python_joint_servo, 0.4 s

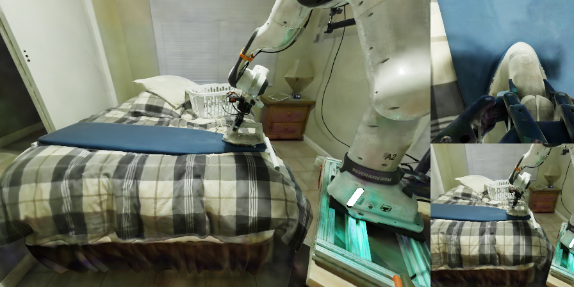R joints -10 27 -15 -122 54 152 82, 551 -242 119, 29 15 -94, 46 -89 0, 32. Camera 150 585 493, 48 -74 -46, -84 -55 1
arm.servo_j([-0.176, 0.477, -0.268, -2.133, 0.948, 2.655, 1.433])
arm.gripper.move(0.032)

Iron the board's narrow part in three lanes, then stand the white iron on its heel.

arm.servo_j([-0.022, 0.576, -0.251, -1.931, 0.843, 2.614, 1.664])
arm.gripper.move(0.000)
